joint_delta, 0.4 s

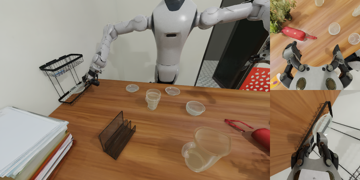R joints -75 -9 53 -86 -70 -3 36, 419 -641 91, 55 -46 -70, 52 -47 71, 9. L joints 60 9 -59 -104 -2 -24 -39, 435 413 302, 52 -33 -79, -54 -84 0, 113. Camera 1023 -32 565, -78 -22 -58, -25 97 -4

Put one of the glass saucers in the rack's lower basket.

R512486499545480473472491 L500500500500500500500501
